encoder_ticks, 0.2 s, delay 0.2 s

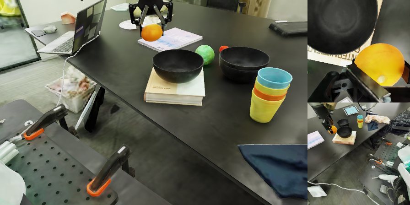R joints 11 30 5 -109 -6 138 -25, 601 163 164, -2 -1 -100, -70 71 0, 68. Camera 54 -310 410, 61 53 -60, 64 -77 -3
2173,2385,2102,805,1980,3616,1759,68

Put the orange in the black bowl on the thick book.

2114,2343,2097,741,1992,3649,1686,27
